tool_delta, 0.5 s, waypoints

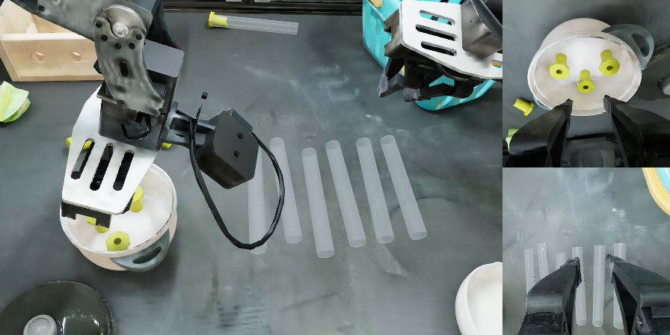R 169 317 363, -30 86 42, 95 30 8, 24. L -137 349 244, -29 96 3, -10 0 -100, 31. Camera 426, 2 78 62, 100 -2 0

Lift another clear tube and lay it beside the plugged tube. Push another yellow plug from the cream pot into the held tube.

R453529506498504501499 L500500500500500500499
